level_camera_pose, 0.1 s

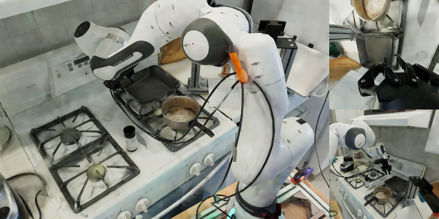R -160 761 962, 32 90 29, -71 43 -56, 47. Camera 884, 0 68 73, 100 0 0
R460690490532590529429543444047

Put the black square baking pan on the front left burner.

R456695495535589528429545445046
